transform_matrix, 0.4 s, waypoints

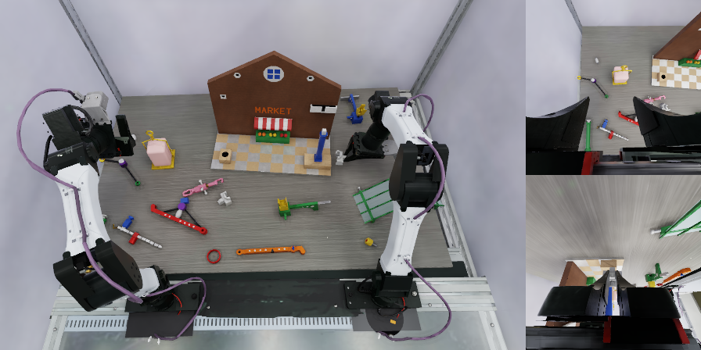R 414 -257 73, -1 18 -98, -100 8 3, 11. L 360 411 257, 82 -1 -57, 0 -100 2, 86. Camera -162 7 966, 50 1 -87, -1 -100 -2
right matrix: -0.088 -0.996 -0.014 0.414 -0.981 0.084 0.176 -0.257 -0.175 0.029 -0.984 0.073; gripper: 0.011
left matrix: 0.574 -0.001 0.819 0.360 0.013 -1.000 -0.011 0.411 0.818 0.017 -0.574 0.257; gripper: 0.086

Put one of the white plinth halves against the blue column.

right matrix: -0.095 -0.995 0.015 0.424 -0.980 0.096 0.176 -0.244 -0.177 0.002 -0.984 0.065; gripper: 0.000
left matrix: 0.575 -0.001 0.818 0.360 0.013 -1.000 -0.011 0.411 0.818 0.017 -0.575 0.257
